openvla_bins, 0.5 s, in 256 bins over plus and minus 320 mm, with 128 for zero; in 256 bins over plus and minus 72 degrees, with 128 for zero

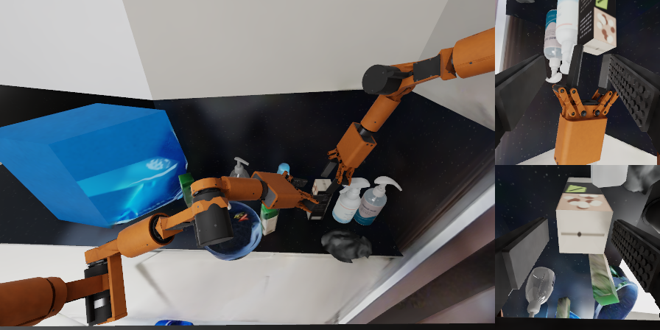R 239 52 707, -25 69 68, 0 70 -71, 57. L 167 68 615, 73 9 68, -52 -58 63, 55. Base. Camera 701, 1 -71 -70

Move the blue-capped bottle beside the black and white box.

127 123 126 128 131 131 198 128 128 128 128 128 128 198 128 128 128
